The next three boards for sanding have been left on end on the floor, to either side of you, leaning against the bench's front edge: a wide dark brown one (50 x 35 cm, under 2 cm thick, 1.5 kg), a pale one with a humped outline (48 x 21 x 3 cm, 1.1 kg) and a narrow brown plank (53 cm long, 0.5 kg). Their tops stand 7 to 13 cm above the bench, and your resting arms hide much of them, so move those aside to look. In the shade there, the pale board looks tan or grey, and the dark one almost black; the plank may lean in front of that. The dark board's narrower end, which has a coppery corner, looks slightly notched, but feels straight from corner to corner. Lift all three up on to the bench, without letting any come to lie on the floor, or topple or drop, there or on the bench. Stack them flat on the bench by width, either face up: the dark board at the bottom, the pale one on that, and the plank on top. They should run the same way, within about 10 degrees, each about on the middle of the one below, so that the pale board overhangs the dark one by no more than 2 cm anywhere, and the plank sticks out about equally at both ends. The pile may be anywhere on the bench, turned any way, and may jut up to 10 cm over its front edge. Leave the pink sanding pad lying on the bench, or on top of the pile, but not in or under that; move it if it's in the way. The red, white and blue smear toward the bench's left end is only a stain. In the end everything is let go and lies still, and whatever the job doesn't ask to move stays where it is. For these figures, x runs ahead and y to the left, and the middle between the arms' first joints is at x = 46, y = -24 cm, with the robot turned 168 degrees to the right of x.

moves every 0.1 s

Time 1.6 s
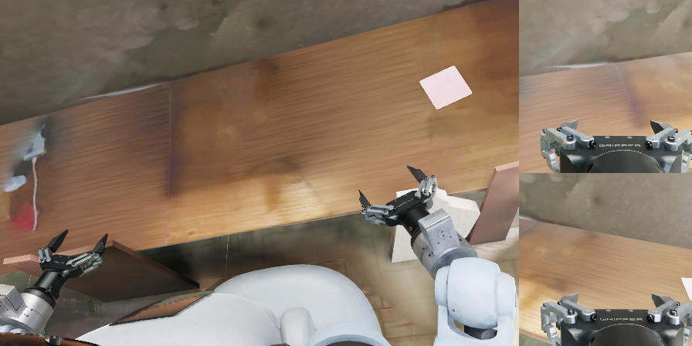C570 R518706299468561573591498542104e534665155 L356706275509560580599500489104e385668135

R499501511500495499500 L495504513497506502464
R498502522499491499500 L489509526493513503464
R499501519499493499500 L489506523495510503474e435500520
R499502519499493499500e538495527 L489506523495510503492e437491523
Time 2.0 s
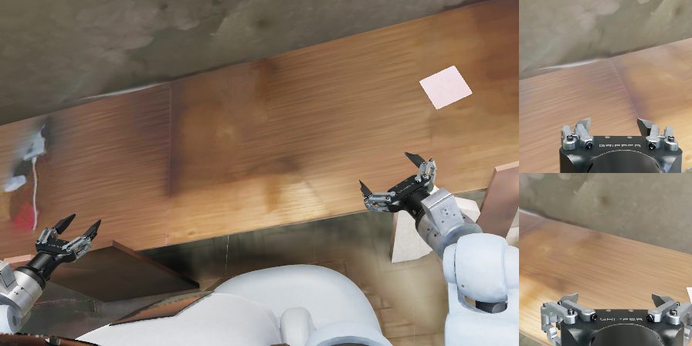C570 R518706305461562569586498551104e544667164 L353708283517566574597503475069e365669143

R497503523499490499500e546492536 L490512526492514503500
R501503518499492498500 L488507522495510503500
R500503518499493499500 L488508522494509502500
R498503523499490499500 L489511527492513503500e435470542
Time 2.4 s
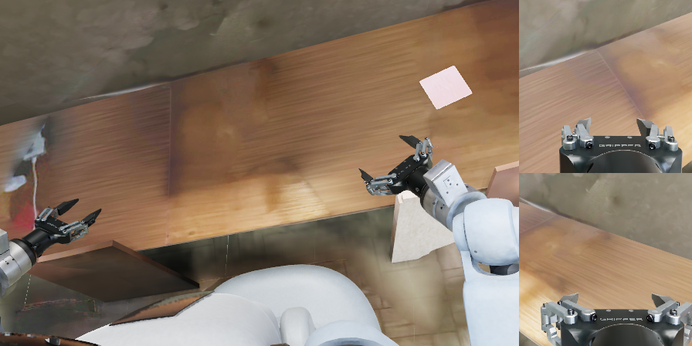C570 R517707312455563563580497560104e557665174 L350711291525572565592503461069e345665154

R500502519499493499500e530487531 L488506524495510503500e447468534
R501502519499493499500e530483531 L487510521494510503500
R499505521498490499500 L488512526492513503500
R501503518499493499500 L486506522495509504500
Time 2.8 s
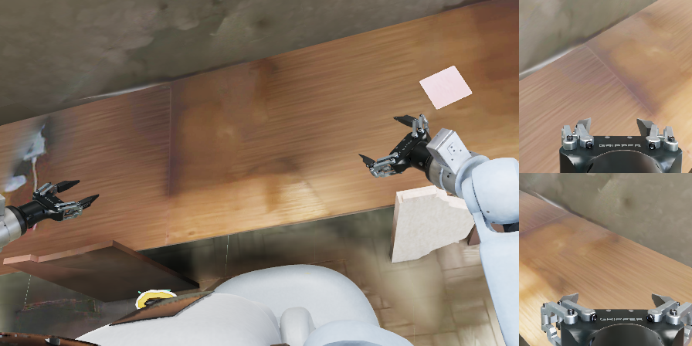C570 R517707322448565555571496571104e571659192 L345714303532579552583503444069e323651175

R501503520499493499500 L486508520494510504500e466456545
R497503525499489499500e525477547 L488511524491515503500e467457560
R501502531499488498500e526470555 L475508515491516506500
R503506530498489497500 L480507504491516505500
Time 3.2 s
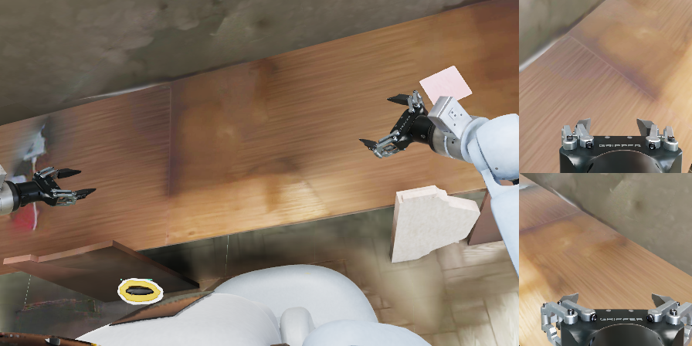C570 R516708331441566546558496581104e580651209 L340719308537586534568499427069e314640193

R502504527499489498500 L482500492492515505500
R502501523499488498500 L487498480492516504500
R503498513498488498500 L486499470491516504500
R504493507499489498500 L486498468491515504500
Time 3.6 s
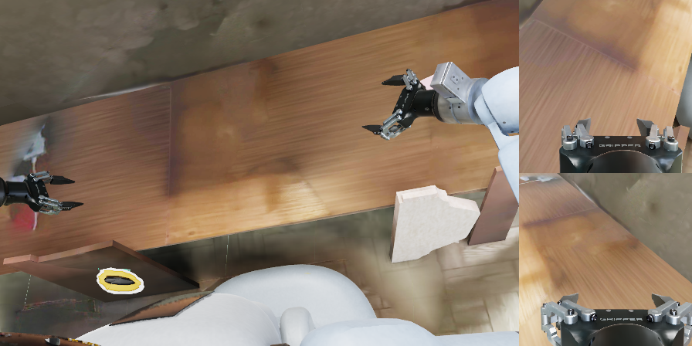C570 R516708338435569533542497591104e583644226 L334718298537592513549492413069e313639199

R504492499499489498500 L486499467492515504500
R504490495499489498500 L487499467492516504500e496486504
R503494498500494498500 L492500481495509503500e497487504
R502494498500493499500 L491499481495509503500
